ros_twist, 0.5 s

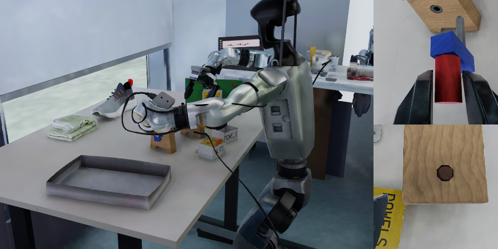R 326 -76 131, 13 62 -77, 99 -15 4, 86. L 307 249 125, 36 -73 -58, -89 -8 -45, 17. Camera -339 1240 549, 45 -83 -33, -88 -47 0

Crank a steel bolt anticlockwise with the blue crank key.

right_twist: {linear: {x: 0.004, y: -0.002, z: -0.024}, angular: {x: 0.02, y: 0.05, z: 0.00}}
right_gripper: {position: 0.087}
left_twist: {linear: {x: 0.001, y: 0.000, z: 0.002}, angular: {x: 0.00, y: -0.01, z: 0.00}}
left_gripper: {position: 0.000}
